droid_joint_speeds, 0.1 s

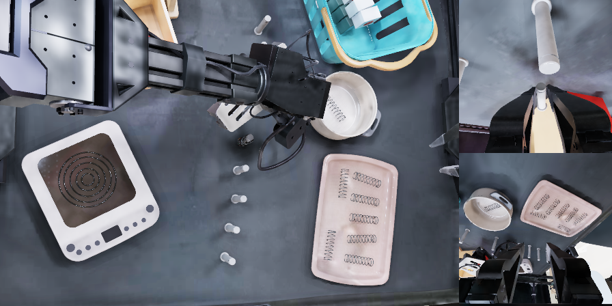R joints 15 -42 50 2 53 -2, -71 -239 175, -14 45 -88, -96 -29 0, 32. L joints 0 35 -6 19 82 38, 73 63 37, 33 32 -89, -72 70 -1, 10. Camera -120 202 715, 10 -22 -97, -3 -97 22

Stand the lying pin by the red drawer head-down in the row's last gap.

[0.00, 0.00, 0.00, 0.00, 0.00, 0.00, 0.47, 0.11, -0.45, 0.32, -0.18, -0.41, -0.18, 1.00]
